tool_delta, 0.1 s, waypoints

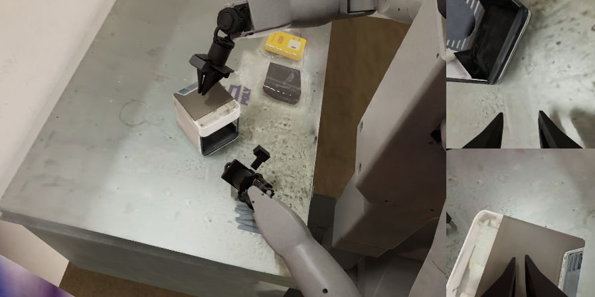R -62 835 710, -41 77 -49, -79 -4 61, 9. L 23 993 538, -29 65 70, 73 63 -27, 33. Camera 1058, 0 85 52, 100 0 0

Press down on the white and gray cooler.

R511545493514483486501 L515486516496500510499
